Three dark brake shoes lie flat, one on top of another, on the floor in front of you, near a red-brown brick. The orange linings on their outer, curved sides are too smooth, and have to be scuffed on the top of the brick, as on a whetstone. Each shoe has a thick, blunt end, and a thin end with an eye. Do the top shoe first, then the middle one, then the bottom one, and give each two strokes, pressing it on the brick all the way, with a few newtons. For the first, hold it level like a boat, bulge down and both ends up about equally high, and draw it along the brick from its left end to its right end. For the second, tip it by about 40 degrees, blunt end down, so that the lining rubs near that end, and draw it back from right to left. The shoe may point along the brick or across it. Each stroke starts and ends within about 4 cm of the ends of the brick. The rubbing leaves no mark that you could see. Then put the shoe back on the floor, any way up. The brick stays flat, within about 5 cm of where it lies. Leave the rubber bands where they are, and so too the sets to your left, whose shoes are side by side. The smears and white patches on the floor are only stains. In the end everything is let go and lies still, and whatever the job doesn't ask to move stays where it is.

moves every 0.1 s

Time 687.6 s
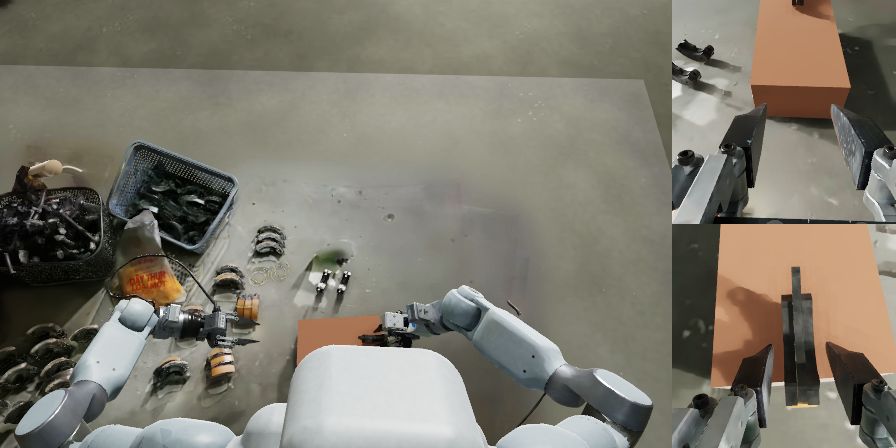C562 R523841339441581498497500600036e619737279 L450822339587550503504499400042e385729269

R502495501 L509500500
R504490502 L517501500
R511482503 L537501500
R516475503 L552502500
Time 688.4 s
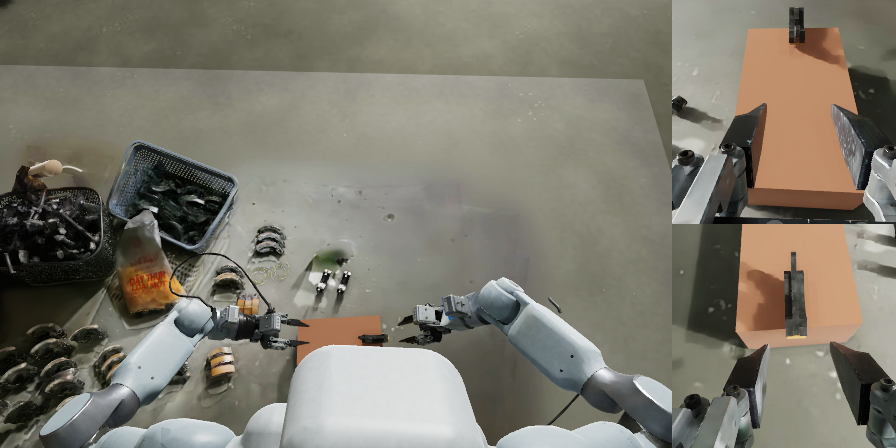C562 R540826339435576498496499600042e630727274 L485825338586551503504498400042e393737269

R552492504500501505500 L570500502
R549495504499501504500 L567502502
R533496504 L558504501
R523498504500501501500e502499494 L549506501
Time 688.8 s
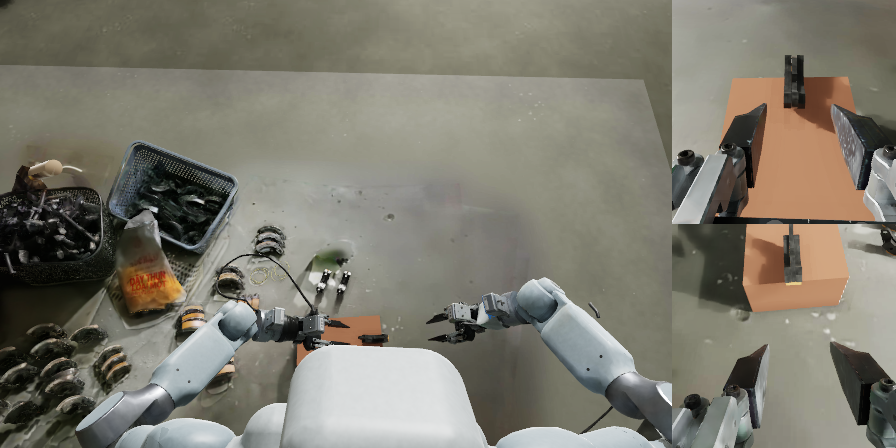C562 R556824340431573498497500600042e634722271 L510827338587550503504499400042e402746271

R510498502e500502495 L531507502
R504500501 L519506501
L507504502
L503502501
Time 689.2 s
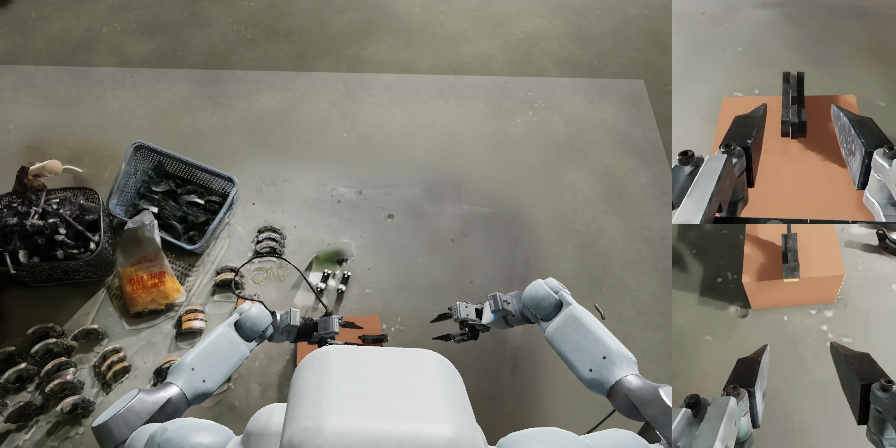C562 R558824340431572498497499600042e634722270 L516829338587550503504499400042e407749272

hold
hold
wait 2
L505503501
L508506501
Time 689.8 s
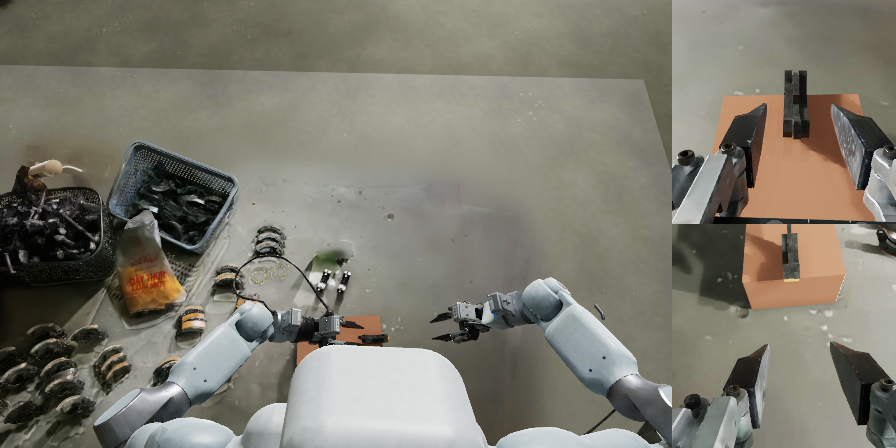C562 R558824340431572498497499600042e634722270 L517830338587550503504499400042e408750273

L516511501
L520516502
L522515502
L519513502
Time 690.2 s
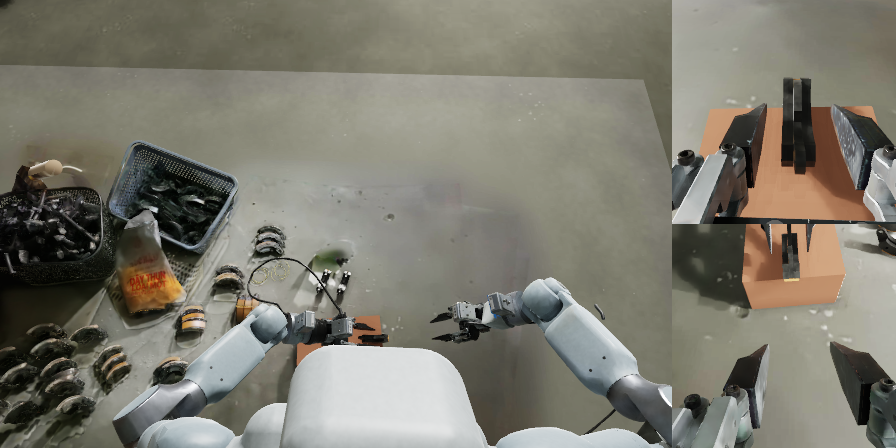C562 R558824340431572498497499600042e634722270 L525836339587550503504499400042e414753275

L514509502
L510506501
L504504501
L502502501
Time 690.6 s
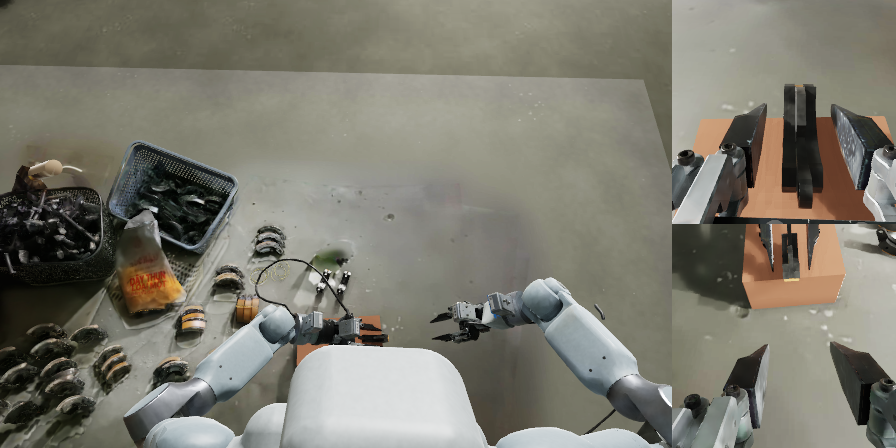C562 R558824340431572498497499600042e634722270 L529838339587550503504499400042e418754276

L501500500500501500460
L501499500500501499460
L500499500500500499470
L500500500500500500482
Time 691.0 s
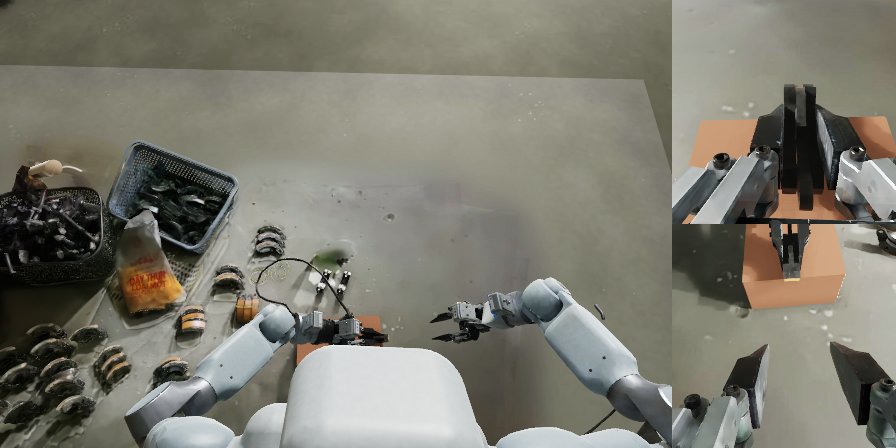C562 R558824340431572498497499600042e634722270 L529838339587549502503499400019e418754277

L500500500500500500482
L500500500500500500482
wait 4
L500498500
L500496500
L500493500500500503490
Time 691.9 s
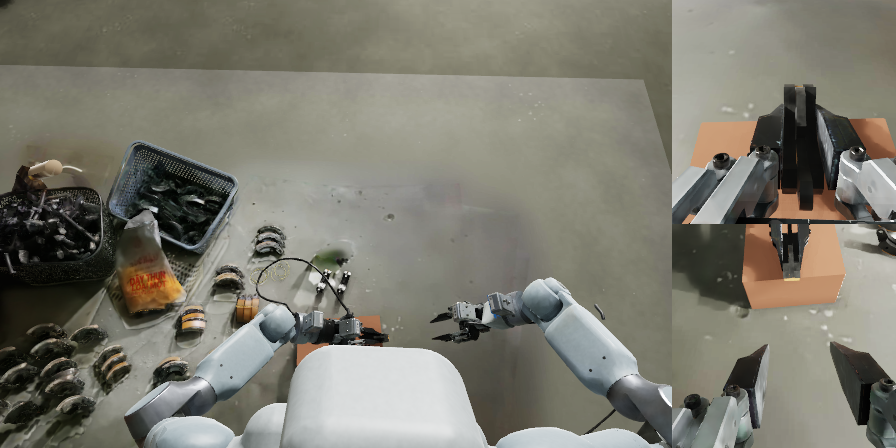C562 R558824340431572498497499600042e634722270 L529838339586550502503498400019e418754277

L499491500500500507490
L501492500500500515490
L503493499499501522490
L506490500499501525490
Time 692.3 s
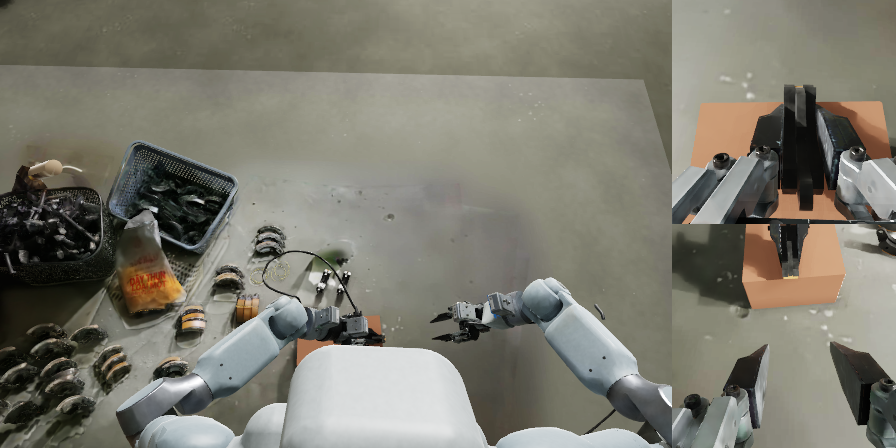C562 R558824340431572498497499600042e634722270 L527838339569572502505497400019e415752279

L507489501500501526490
L508491500500502523490
L509491499499502520490
L504498501500501513490
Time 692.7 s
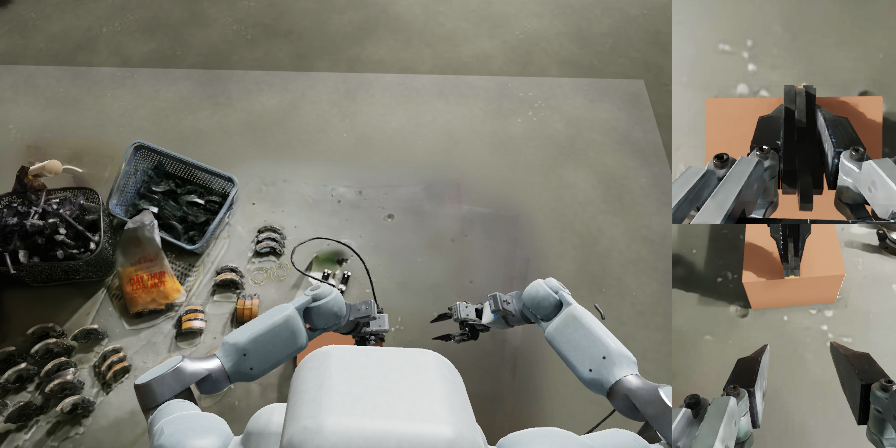C562 R558824340431572498497499600042e634722270 L528837339543590501505499400019e421751289

L504501501501501505490
L496506499
L493507499e501504492
L490506500e498503490
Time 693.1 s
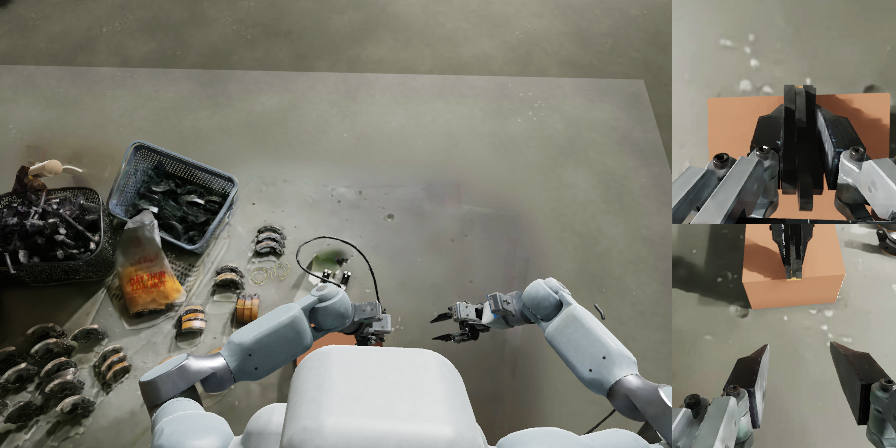C562 R558824340431572498497499600042e634722270 L526838340540592502504500400019e422751290

L488505498
L484503499
L479503499
L476502498
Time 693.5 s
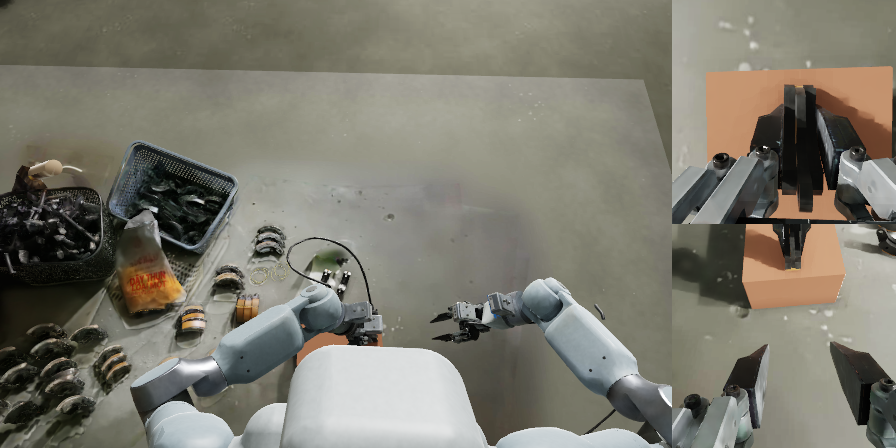C562 R558824340431572498497499600042e634722270 L521839340541591502504500400019e419751287

L475502498
L475502498
L476502498e489498488
L475502497e489498487
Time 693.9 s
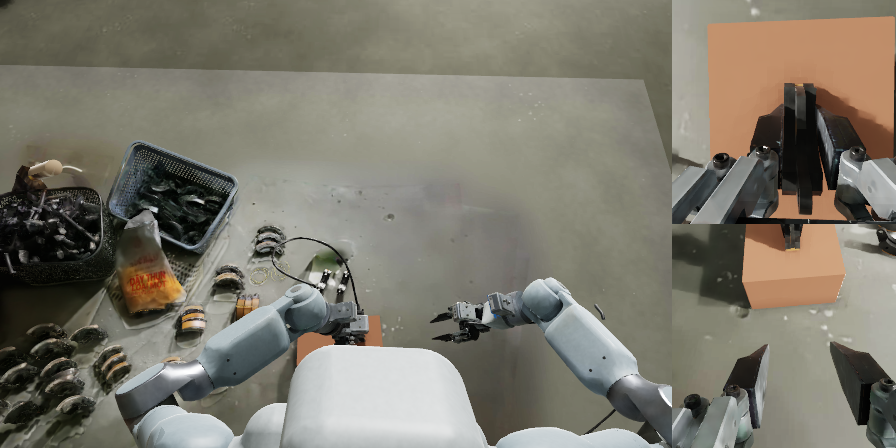C562 R558824340431572498497499600042e634722270 L513839339541591502504500400019e413749284

L476502497
L475502498
L475502498
L475502498
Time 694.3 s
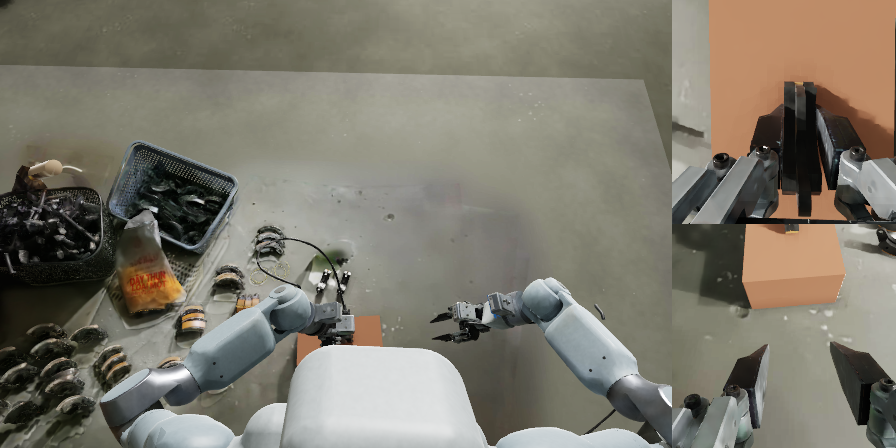C562 R558824340431572498497499600042e634722270 L504839339541591502504500400019e408747281

L475502498
L475502498
L475502498e490496489
L475502498e491496489
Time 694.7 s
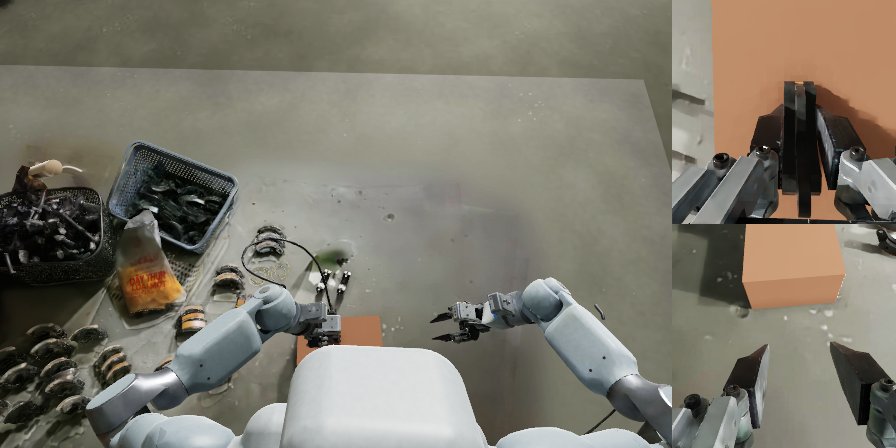C562 R558824340431572498497499600042e634722270 L496839339541591502504500400019e403745278

L475502498
L474502498
L474502498
L475502498
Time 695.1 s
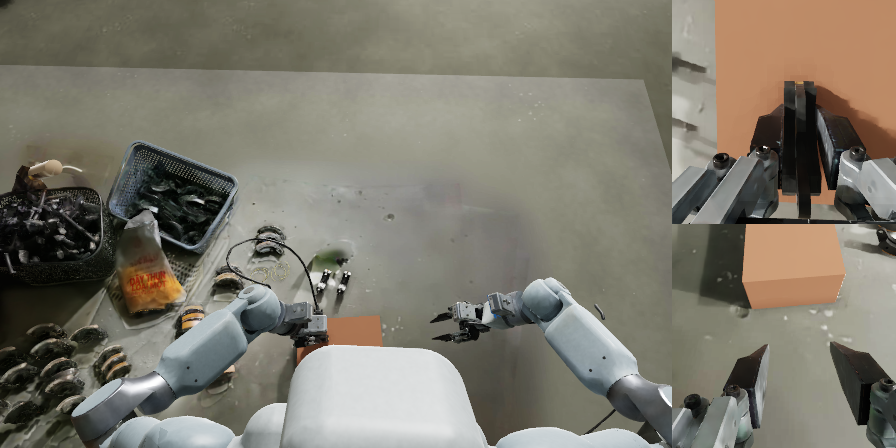C562 R558824340431572498497499600042e634722270 L488839339541591502504500400019e399742276

L475502498
L475502498
L475502498
L476501498
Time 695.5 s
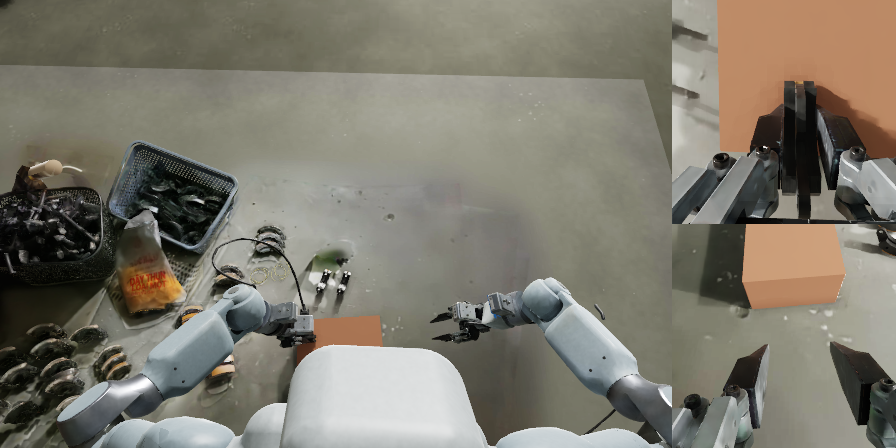C562 R558824340431572498497499600042e634722270 L480839339541591502504500400019e395739274

L477500498
L481495498
L486490498
L499485506501495498490
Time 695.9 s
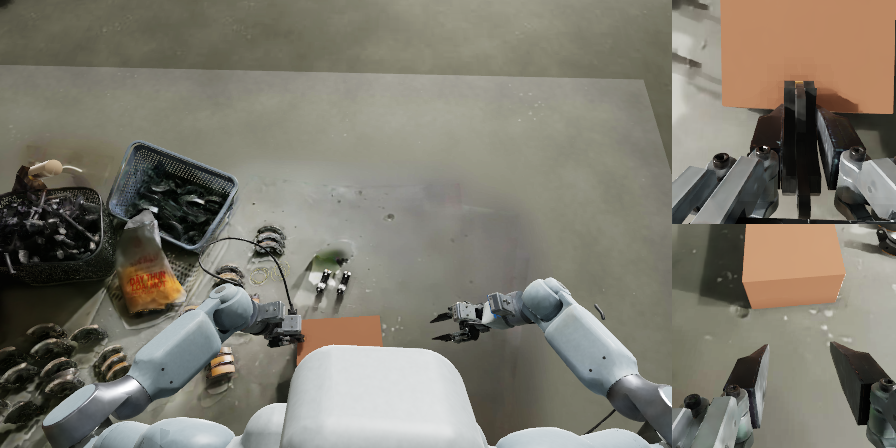C562 R558824340431572498497499600042e634722270 L473837339540592502506500400019e392737272

L509483513502490496490
L527489525505481493490
L541494534507474491490e530533476
L550497534507471489490e543542471
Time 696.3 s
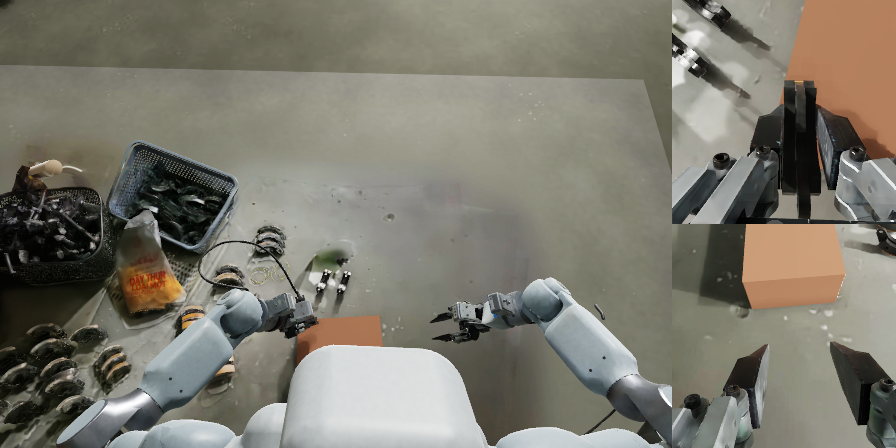C562 R558824340431572498497499600042e634722270 L485834351545587522535505407019e400744265

L548498536507470488490
L545498537507469489490
L545499536507469489490
L546500535507470489490
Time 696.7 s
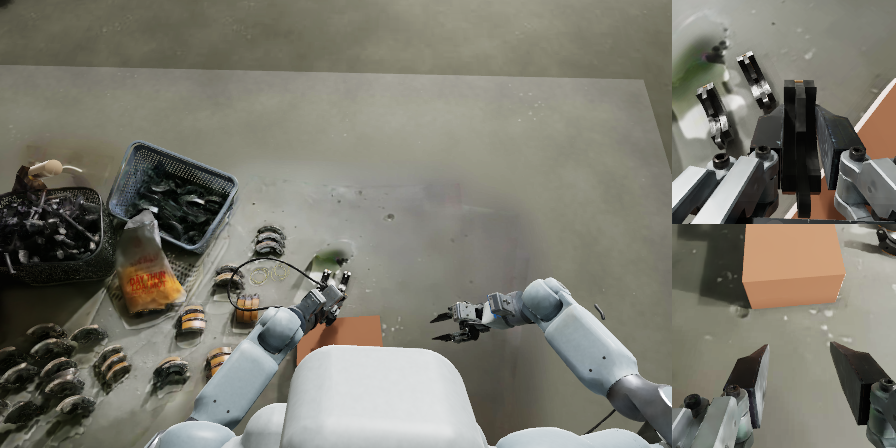C562 R558824340431572498497499600042e634722270 L505833367541576551573506432019e424759255

L545501535506470489490
L539506536505473490490
L534510537505476491490e558507514
L516523536502486495490e526502532
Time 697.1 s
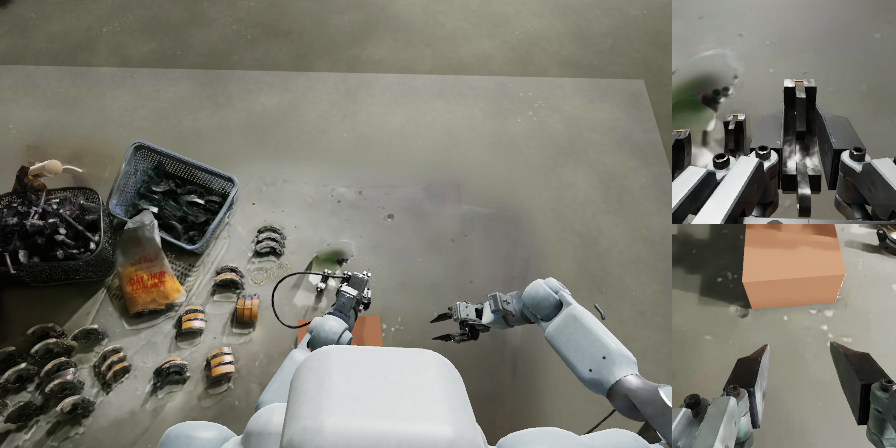C562 R558824340431572498497499600042e634722270 L521835382529566569592499462019e451765253

L506532534501496499490
L496530526
L498525515e494497529
L499513507e491498518
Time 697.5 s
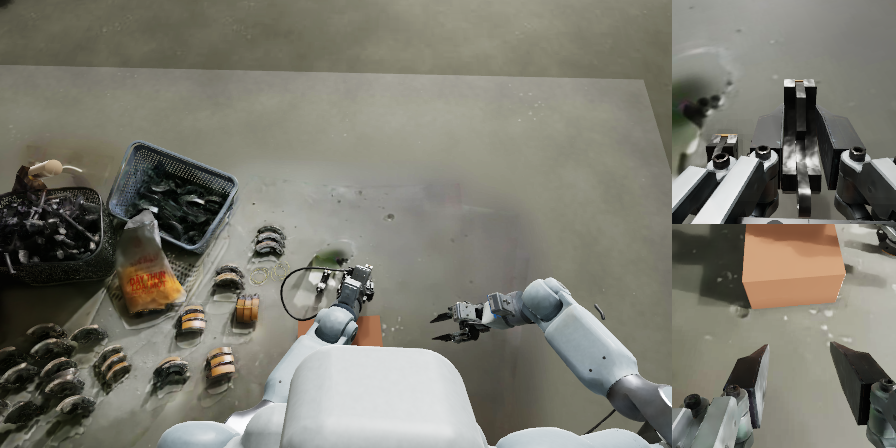C562 R558824340431572498497499600042e634722270 L522845391528566570593498465019e454765265

L498504504
L500499502
L500498502
L500497502
L500498501
L501498501
L501498501
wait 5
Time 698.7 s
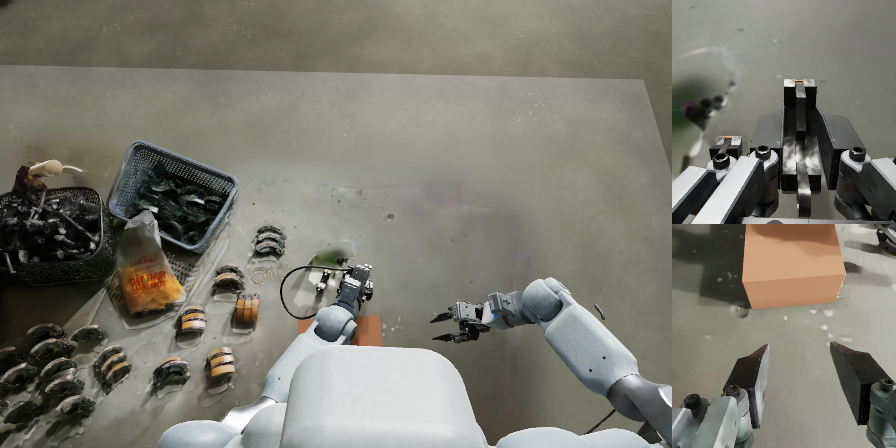C562 R558824340431572498497499600042e634722270 L521846391528566570593499464019e453765267

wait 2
L500504500
L500508499
L501515497e493498511
L503518497e492498514
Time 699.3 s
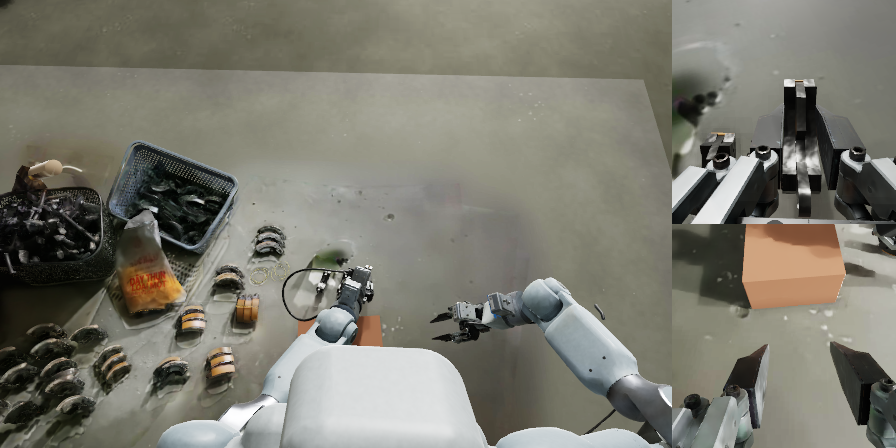C562 R558824340431572498497499600042e634722270 L522848391528565571593498465019e452764269

L500518498
L499517498
L499512498
L502508498e492497511
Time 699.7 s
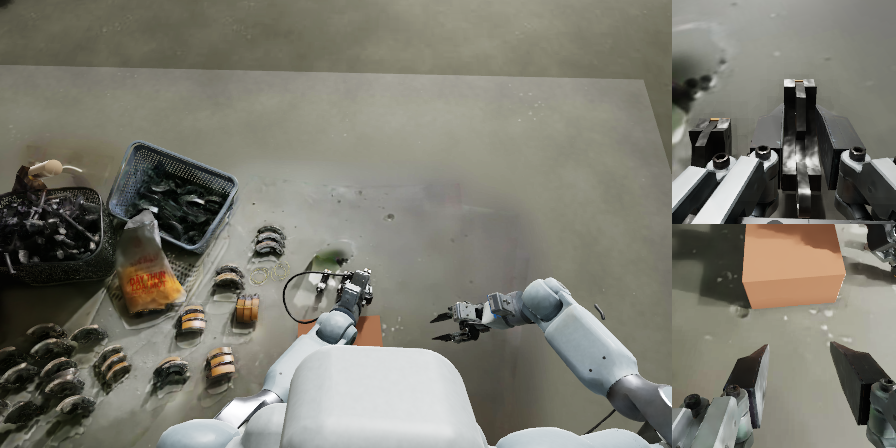C562 R558824340431572498497499600042e634722270 L522853390528565570594498465019e452764272

L501503499499501500518e491498510
L499502500500502501518
L499502499500500500516
L499502499499500500505
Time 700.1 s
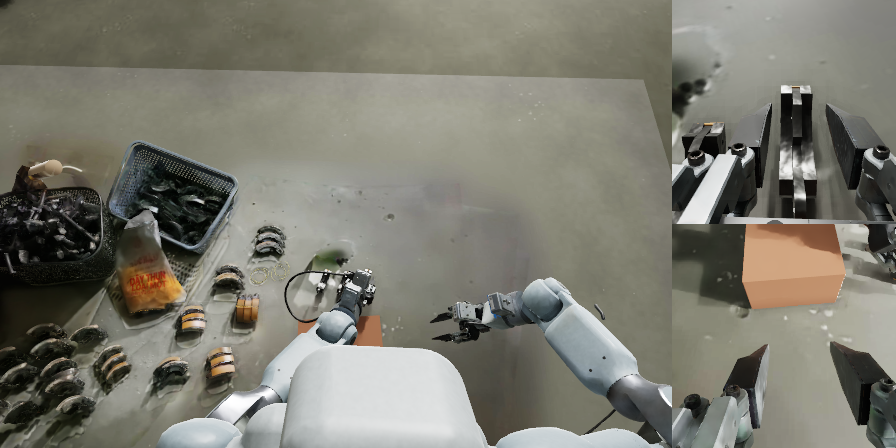C562 R558824340431572498497499600042e634722270 L523853391529565570593499463035e450763274

L498503498
L498503498
L499502499
L497497496
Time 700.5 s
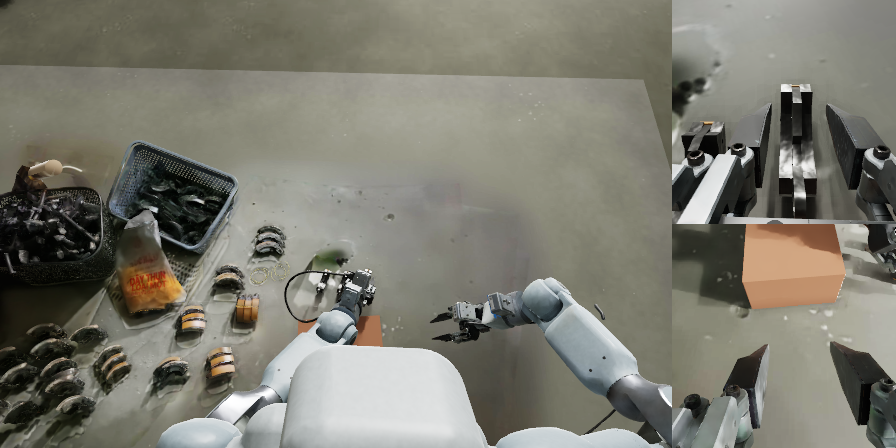C562 R558824340431572498497499600042e634722270 L523853391529565570593499463035e449763273

L496492493
L494479485
L493470479e471499482
L495456477500500500506e466497480
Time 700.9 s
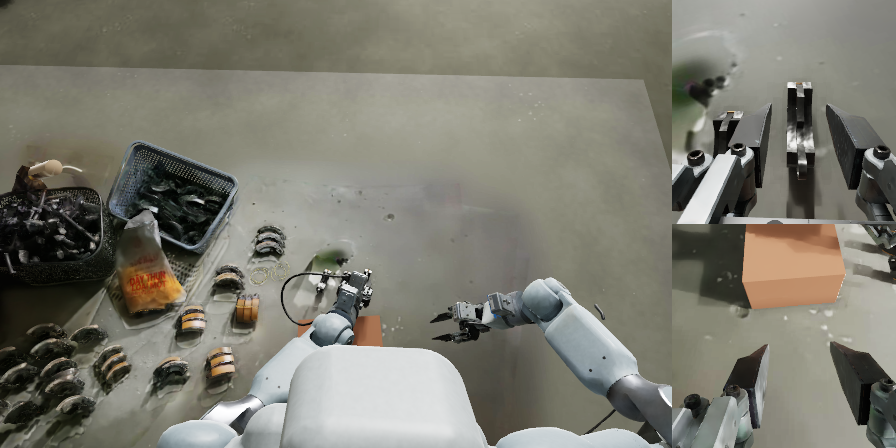C562 R558824340431572498497499600042e634722270 L519844385527566570593499464036e442763268

L498449475501501500506
L502447476501501499505
L499452477
L498464484
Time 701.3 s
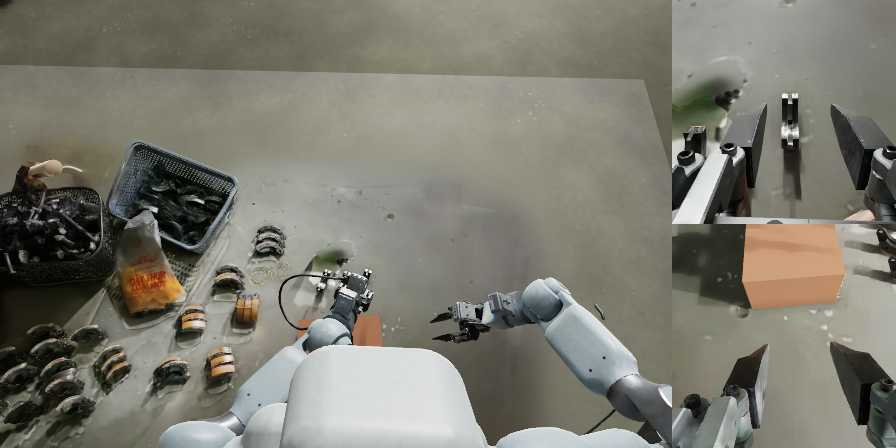C562 R558824340431572498497499600042e634722270 L518825377528566570593500463042e432762260

L499476489e484495499
L499491494e488496504
L500498498
L500502498
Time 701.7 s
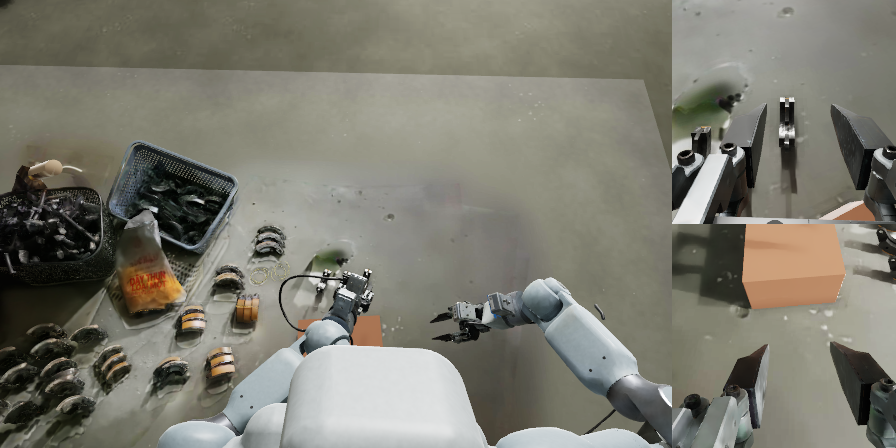C562 R558824340431572498497499600042e634722270 L518820375528565570593499464042e429761260

L499502498
L499502498
L499503498
L499503499
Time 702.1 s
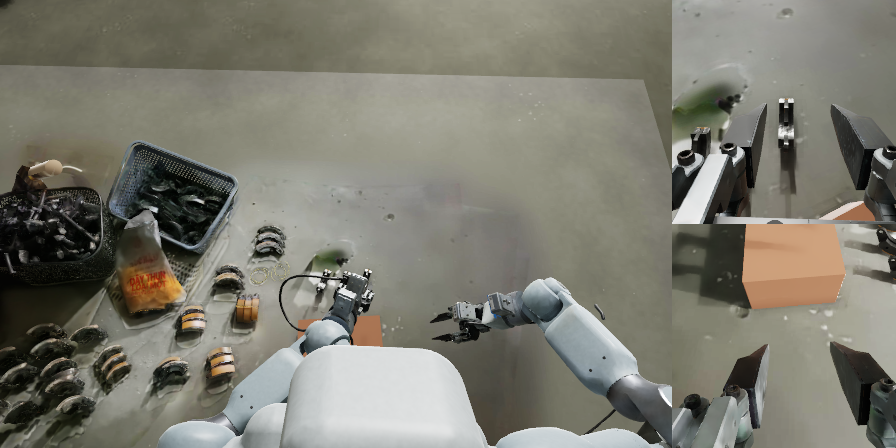C562 R558824340431572498497499600042e634722270 L518820375528565570593499464042e429761260

L499503499
L499503498
L499503498
L499504498
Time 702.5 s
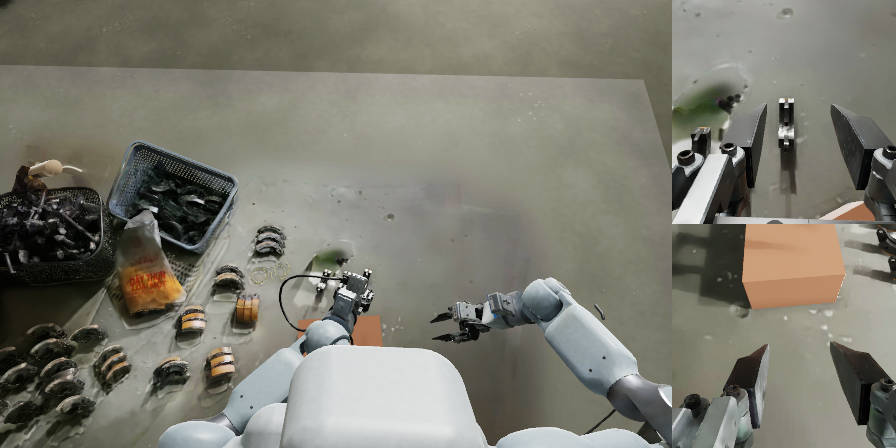C562 R558824340431572498497499600042e634722270 L518820375528565570593499464042e429761260

L499504498
L499503498
L498503498
L499503499
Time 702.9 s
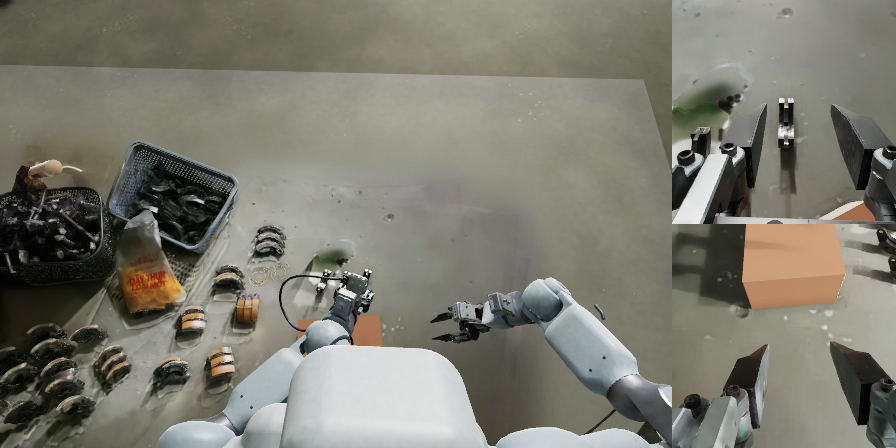C562 R558824340431572498497499600042e634722270 L518820375528565570593499464042e429761260

L499503499
L499503498
L499503498
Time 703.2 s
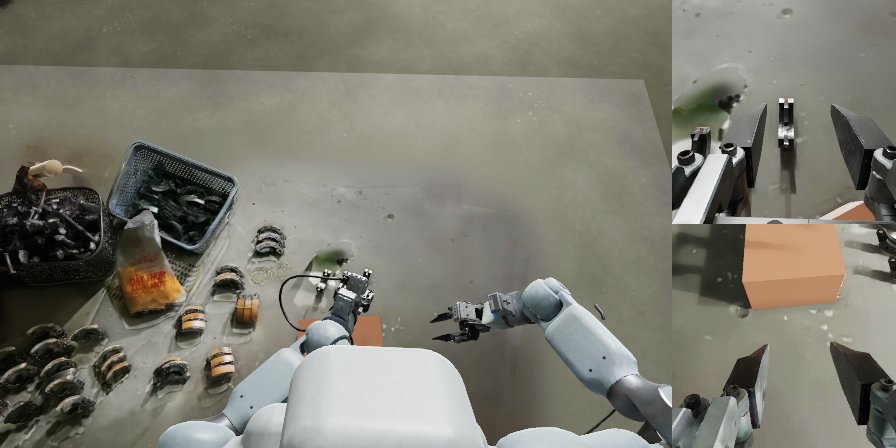C562 R558824340431572498497499600042e634722270 L518820375528565570593499464042e429761260

L498504498
L498503499
L499503499
L499504498
L499503498
done
